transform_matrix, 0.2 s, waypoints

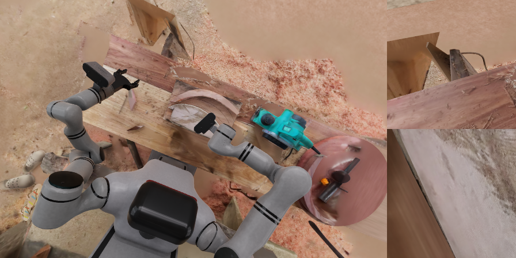R 249 -164 71, -8 -20 -98, 92 -38 0, 37. L 341 328 126, 57 -15 -81, -29 -96 -3, 64. Camera 313 14 908, -9 -4 -99, 39 -92 0
right matrix: 0.372 0.924 -0.081 0.249 0.903 -0.381 -0.199 -0.164 -0.215 0.001 -0.977 0.071; gripper: 0.037
left matrix: 0.769 -0.287 0.571 0.341 -0.249 -0.957 -0.146 0.328 0.589 -0.031 -0.808 0.126; gripper: 0.064

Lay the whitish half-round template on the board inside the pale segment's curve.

right matrix: 0.373 0.924 -0.081 0.249 0.903 -0.382 -0.198 -0.164 -0.214 0.001 -0.977 0.071; gripper: 0.000
